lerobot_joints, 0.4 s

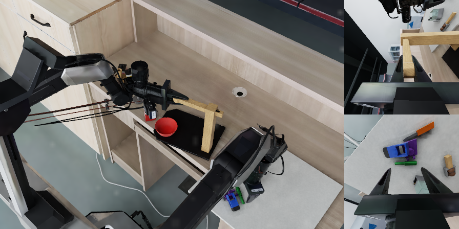R joints -5 153 -117 52 4 -149, 430 -362 51, -12 9 -99, 60 80 0, 74. L joints -28 155 -92 -67 -43 95, 491 -58 221, 33 -94 0, 1 0 -100, 18. Camera -151 -547 1073, 50 43 -75, 65 -76 0
{"right_j1.pos": -5.2, "right_j2.pos": 153.2, "right_j3.pos": -116.7, "right_j4.pos": 52.3, "right_j5.pos": 4.3, "right_j6.pos": -148.8, "right_grip.pos": 70, "left_j1.pos": -28.5, "left_j2.pos": 155.1, "left_j3.pos": -91.9, "left_j4.pos": -67.4, "left_j5.pos": -42.6, "left_j6.pos": 95.1, "left_grip.pos": 17}

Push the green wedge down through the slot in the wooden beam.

{"right_j1.pos": -4.9, "right_j2.pos": 154.5, "right_j3.pos": -114.4, "right_j4.pos": 49.2, "right_j5.pos": 4.3, "right_j6.pos": -148.5, "right_grip.pos": 71, "left_j1.pos": -28.8, "left_j2.pos": 154.9, "left_j3.pos": -92.1, "left_j4.pos": -67.2, "left_j5.pos": -42.0, "left_j6.pos": 94.5, "left_grip.pos": 0}
